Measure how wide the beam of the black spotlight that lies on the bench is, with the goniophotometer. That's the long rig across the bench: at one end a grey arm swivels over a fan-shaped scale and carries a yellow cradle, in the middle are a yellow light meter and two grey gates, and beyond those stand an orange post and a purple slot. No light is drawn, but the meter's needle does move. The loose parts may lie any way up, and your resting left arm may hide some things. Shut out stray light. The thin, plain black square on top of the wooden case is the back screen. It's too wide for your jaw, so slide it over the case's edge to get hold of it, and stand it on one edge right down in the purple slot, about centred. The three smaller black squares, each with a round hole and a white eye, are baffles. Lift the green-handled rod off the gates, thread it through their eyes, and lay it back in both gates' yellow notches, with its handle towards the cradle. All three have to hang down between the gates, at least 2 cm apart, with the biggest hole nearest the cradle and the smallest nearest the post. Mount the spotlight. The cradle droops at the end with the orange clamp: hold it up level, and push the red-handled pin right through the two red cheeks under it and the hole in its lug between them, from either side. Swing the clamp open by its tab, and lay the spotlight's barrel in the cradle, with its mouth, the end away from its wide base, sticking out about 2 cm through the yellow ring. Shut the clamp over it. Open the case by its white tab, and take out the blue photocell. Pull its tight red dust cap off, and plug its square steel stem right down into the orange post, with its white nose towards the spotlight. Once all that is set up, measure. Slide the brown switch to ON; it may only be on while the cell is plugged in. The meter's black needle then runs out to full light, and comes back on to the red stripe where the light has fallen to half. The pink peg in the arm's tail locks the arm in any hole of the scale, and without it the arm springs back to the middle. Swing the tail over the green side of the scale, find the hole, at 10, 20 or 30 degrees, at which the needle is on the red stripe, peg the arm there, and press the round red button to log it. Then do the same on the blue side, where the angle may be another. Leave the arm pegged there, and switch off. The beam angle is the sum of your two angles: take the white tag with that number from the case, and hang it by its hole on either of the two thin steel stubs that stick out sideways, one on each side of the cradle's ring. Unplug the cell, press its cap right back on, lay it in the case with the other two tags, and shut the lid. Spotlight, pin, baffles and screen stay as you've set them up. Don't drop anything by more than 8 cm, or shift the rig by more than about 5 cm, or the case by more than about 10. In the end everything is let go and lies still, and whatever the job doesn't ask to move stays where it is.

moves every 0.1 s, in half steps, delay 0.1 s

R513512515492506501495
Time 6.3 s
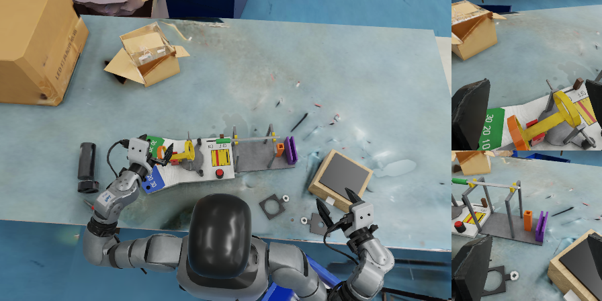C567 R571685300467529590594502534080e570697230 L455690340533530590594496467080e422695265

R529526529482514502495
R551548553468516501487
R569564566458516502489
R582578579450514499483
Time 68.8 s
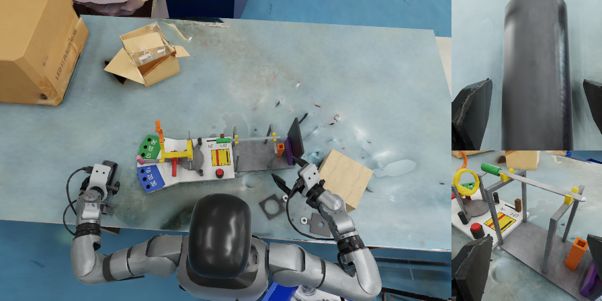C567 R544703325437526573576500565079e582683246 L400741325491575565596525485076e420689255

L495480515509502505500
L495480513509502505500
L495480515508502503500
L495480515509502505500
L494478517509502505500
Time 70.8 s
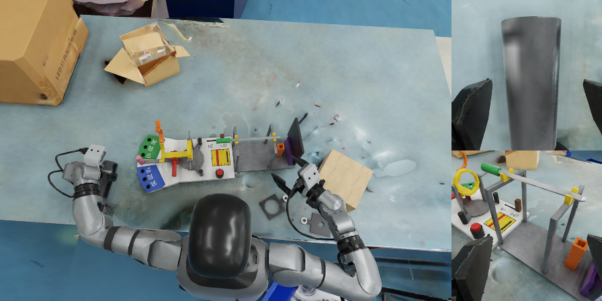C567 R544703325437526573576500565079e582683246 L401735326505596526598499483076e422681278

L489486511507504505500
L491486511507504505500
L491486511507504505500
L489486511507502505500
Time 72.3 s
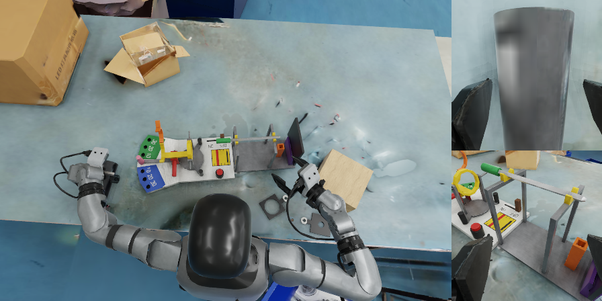C567 R544703325437526573576500565079e582683246 L401741327504597524599500484076e423685280

L487486511507504505460
L489486511507504505460
L487486511507502505460
L489486511507502505460
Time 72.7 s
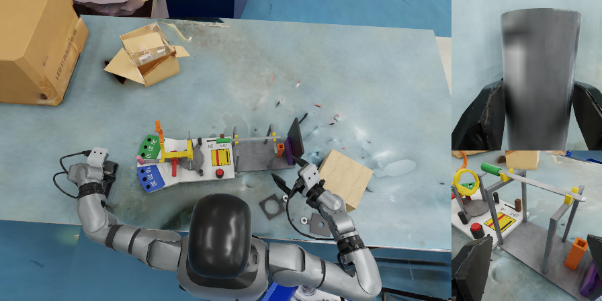C567 R544703325437526573576500565079e582683246 L401741327504597524599500484051e423685280

L489486511507502505460
L489486511507502505490
L489486511507502505490
L489486511507502505490
L489486511507502505490
L487486509507502505490
L487486509507502505490
L491488511506502503490
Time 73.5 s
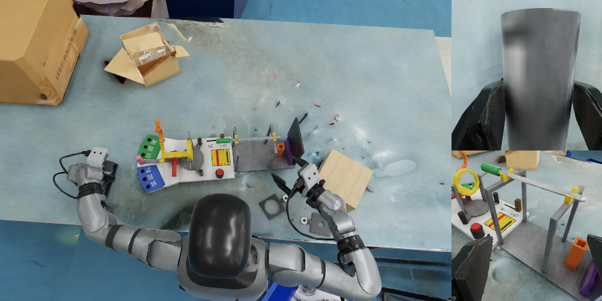C567 R544703325437526573576500565079e582683246 L401741327504597524599500484051e423685280

L491488511504502504490
L491488511504502504490
L493488509505502506490
L493490507505502506490
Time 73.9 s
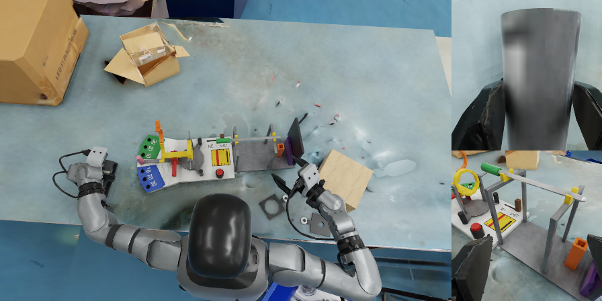C567 R544703325437526573576500565079e582683246 L400741327503597524599501484051e423685281

L493488507504502504490
L493488509506502501490
L493488509506502501490
L493488511506502503490
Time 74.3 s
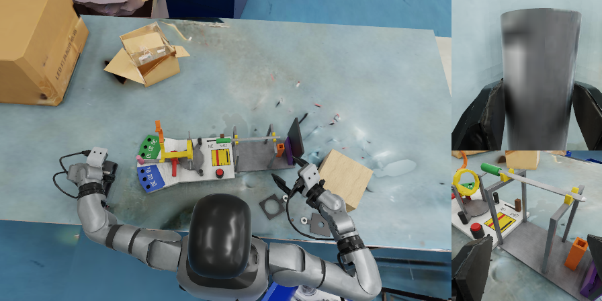C567 R544703325437526573576500565079e582683246 L401741327503597524599501483051e423685280

L493488511506502503490
L493464511504502504490
L493442509504502504490
L503424510502504502490
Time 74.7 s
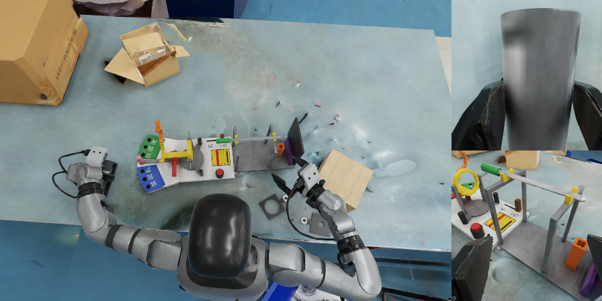C567 R544703325437526573576500565079e582683246 L400737327503597525599501484051e423683281

L515422509498506500490
L546422516494514497490
L566426516489522495490
L584438512488532501490
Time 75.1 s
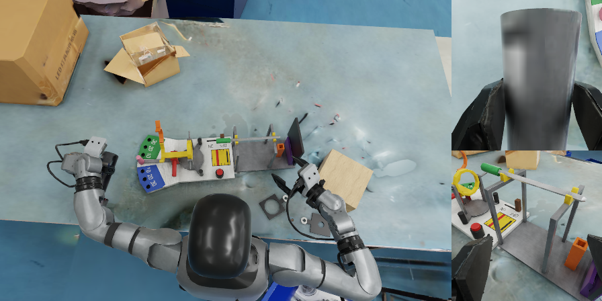C567 R544703325437526573576500565079e582683246 L409724331510597522597496477051e423678282

L589444510493538507490
L597452507497548514490
L601452510504554518490
L593452509512558519490
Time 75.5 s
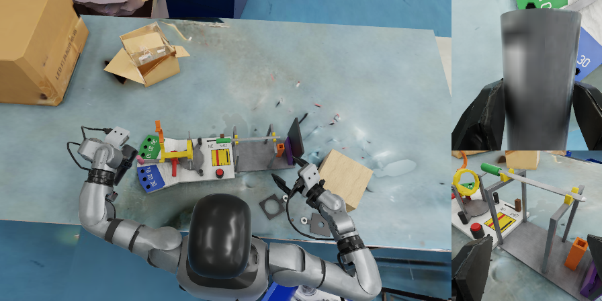C567 R544703325437526573576500565079e582683246 L426715332511598516588498452051e424674285

L587450510516560519490
L577456509518562518490
L569458511520562518490e504472502
L561474512518564518490e504476500
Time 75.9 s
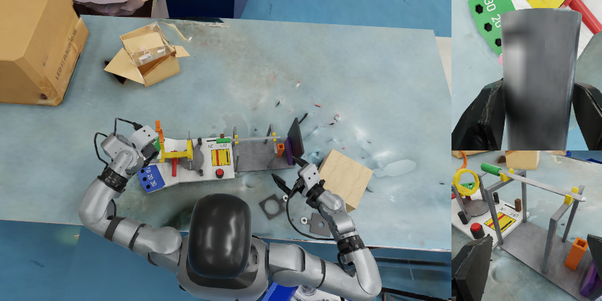C567 R544703325437526573576500565079e582683246 L440708332507598520566511425051e425671286

L559486512516564517490
L552514519512564517490
L552518535513566515490
L543532548513564513490
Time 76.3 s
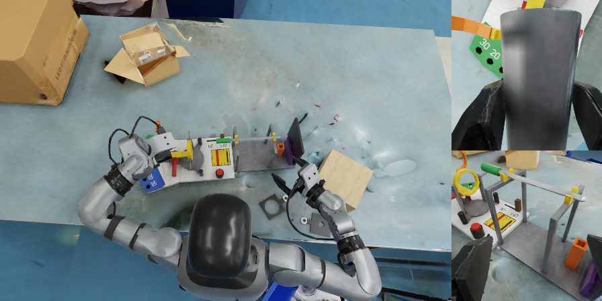C567 R544703325437526573576500565079e582683246 L450711334507597522533518407051e426670287

L536540557513558511490
L521536552511544509490
L516524545511532505490
L507508529508518503490
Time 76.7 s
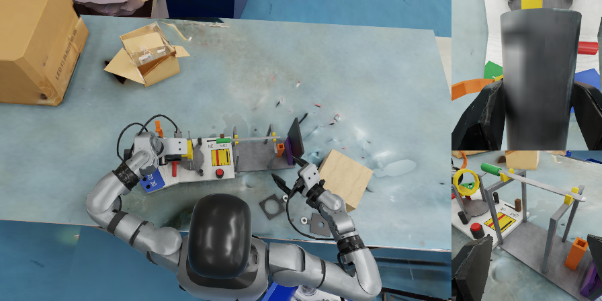C567 R544703325437526573576500565079e582683246 L454719340509597522505521402051e428674291

L504496520508510501490
L503488514508504501490
L505486514508504499490
L503486514508504499490
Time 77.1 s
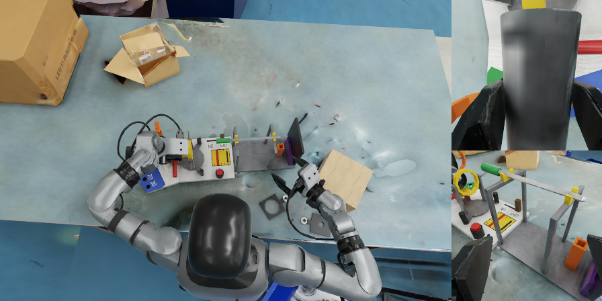C567 R544703325437526573576500565079e582683246 L454721341509597521503521402051e428675292

L505484514508504499490
L505484514508504499490
L505484514508504499490
L505484514508504499490
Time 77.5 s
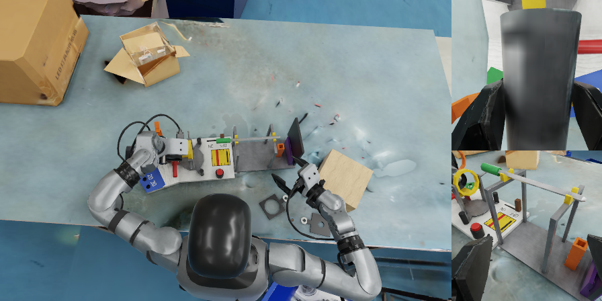C567 R544703325437526573576500565079e582683246 L454721341509597521502521402051e428675292

L505484514508504499490
L505484514508504499490
L505484514508504499490
L505484512508502499490
L503488510506502499490
L503492506
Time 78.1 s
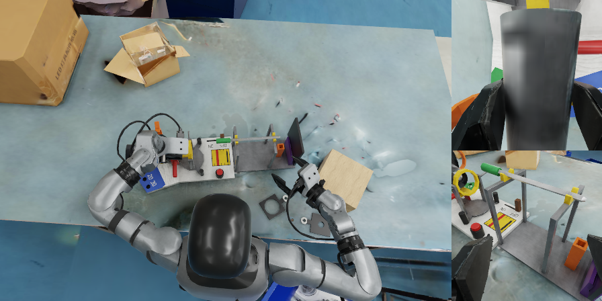C567 R544703325437526573576500565079e582683246 L455720342509597523501523403051e428675292

L503494506
L502494504
L502494504
L500494504
L500494504
L500494504
L500494504
L500494504
L500494502
L502494502
L502496502
L500496502
L500496502
L502496502
L502496502
L502496502
L502496502
L502496502
L508504503503496494490
L515512507503494486490
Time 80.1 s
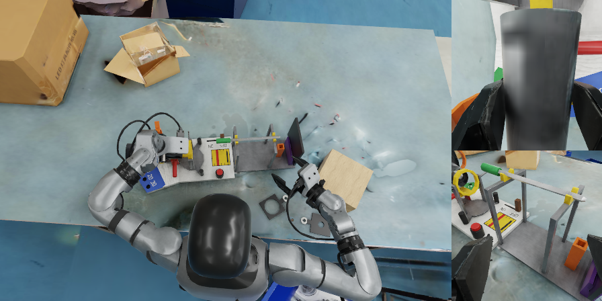C567 R544703325437526573576500565079e582683246 L455719343509597524501524403051e428675292

L518520504500492482490
L520520502498492482490
L510512503499494488490
L504504502499496494490
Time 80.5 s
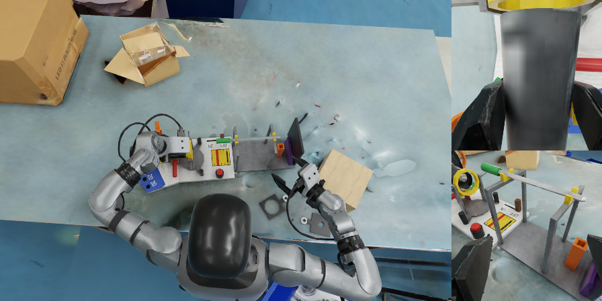C567 R544703325437526573576500565079e582683246 L458722343517595525508524403051e428676292

L502502500
hold
hold
hold
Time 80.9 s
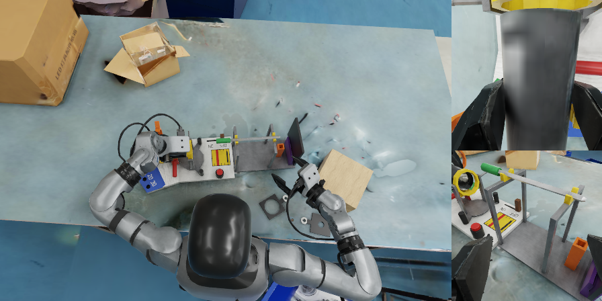C567 R544703325437526573576500565079e582683246 L458722344517595525509524403051e428677292

hold
L502504498
L502504496498502502490
L500504498
